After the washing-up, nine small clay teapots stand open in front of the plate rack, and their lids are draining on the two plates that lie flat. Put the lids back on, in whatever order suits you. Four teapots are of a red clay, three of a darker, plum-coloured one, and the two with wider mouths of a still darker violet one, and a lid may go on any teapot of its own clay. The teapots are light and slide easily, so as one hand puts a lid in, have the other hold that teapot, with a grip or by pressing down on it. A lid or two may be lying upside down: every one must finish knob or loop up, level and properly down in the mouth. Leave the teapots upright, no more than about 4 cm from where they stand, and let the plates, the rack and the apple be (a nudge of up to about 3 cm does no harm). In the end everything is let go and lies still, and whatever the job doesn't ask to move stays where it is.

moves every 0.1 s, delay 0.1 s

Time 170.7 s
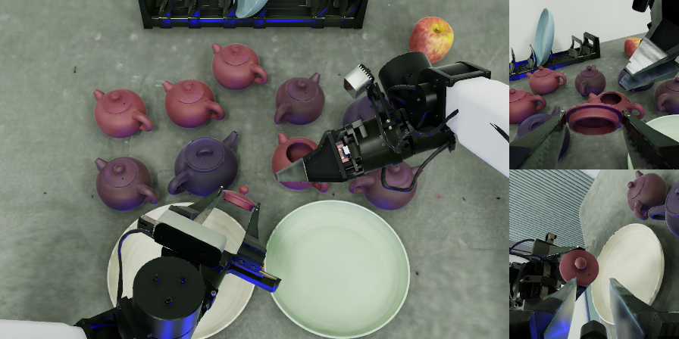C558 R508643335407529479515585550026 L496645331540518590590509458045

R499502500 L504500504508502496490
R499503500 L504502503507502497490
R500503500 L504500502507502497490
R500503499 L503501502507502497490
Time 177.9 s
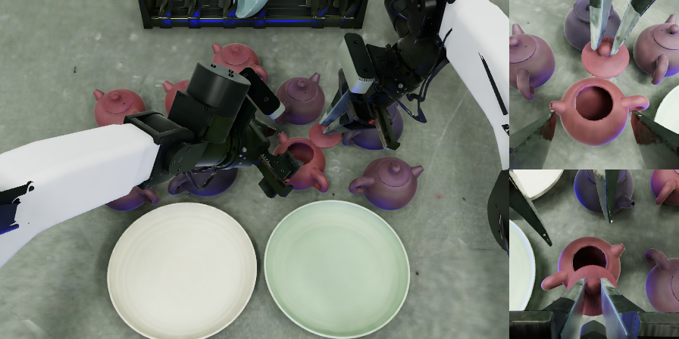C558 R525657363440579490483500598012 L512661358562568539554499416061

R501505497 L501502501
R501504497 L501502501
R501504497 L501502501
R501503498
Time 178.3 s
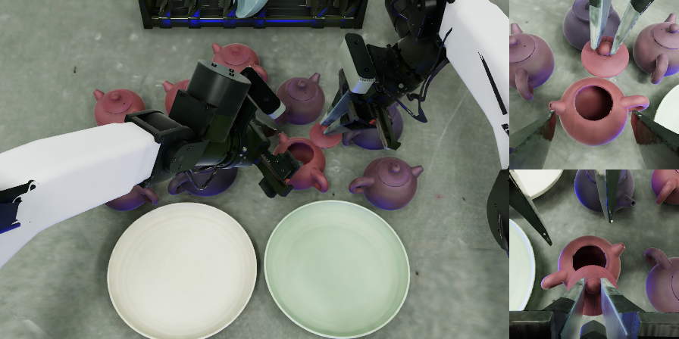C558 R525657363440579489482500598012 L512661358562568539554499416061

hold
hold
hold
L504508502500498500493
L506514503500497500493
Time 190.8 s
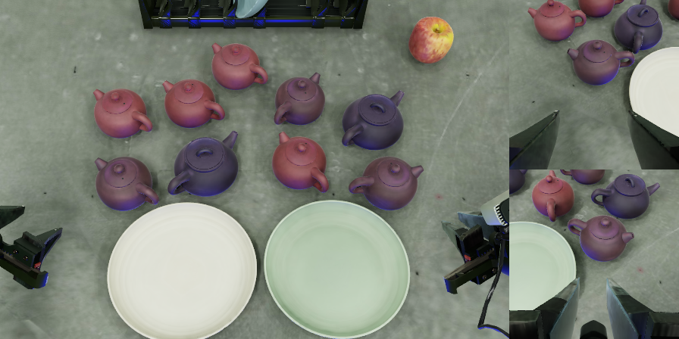C558 R560651325462565566587500550021 L436652325538566565587499450055

hold
hold
hold
hold
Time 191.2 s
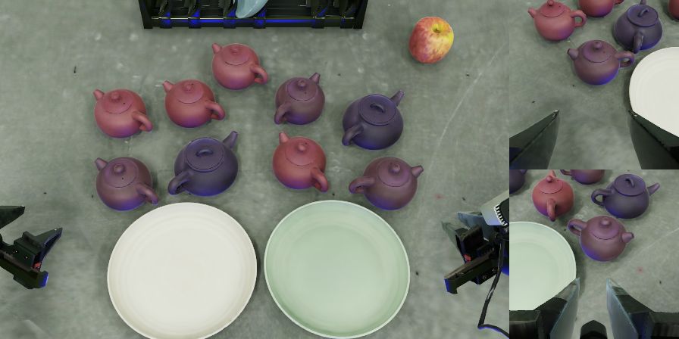C558 R560651325462565566587500550021 L436652325538566565587499450055

done
